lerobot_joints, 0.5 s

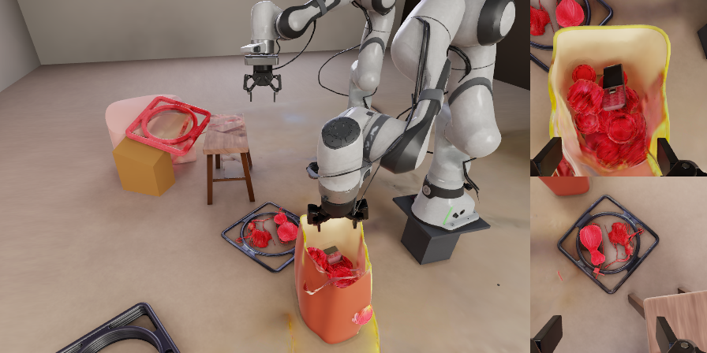R joints -17 -8 28 -123 20 121 -75, 521 -152 512, 7 25 -97, 97 -26 0, 88. L joints -16 14 41 -119 -18 110 138, 461 461 370, -23 -27 -94, -95 27 15, 88. Camera 792 1033 935, -19 -82 -54, -97 23 0
{"right_j1.pos": -17.5, "right_j2.pos": -7.5, "right_j3.pos": 27.8, "right_j4.pos": -123.1, "right_j5.pos": 20.1, "right_j6.pos": 121.1, "right_j7.pos": -75.4, "right_grip.pos": 99, "left_j1.pos": -16.5, "left_j2.pos": 13.5, "left_j3.pos": 40.6, "left_j4.pos": -119.4, "left_j5.pos": -18.3, "left_j6.pos": 110.0, "left_j7.pos": 138.2, "left_grip.pos": 100}

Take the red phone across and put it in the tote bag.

{"done": true}
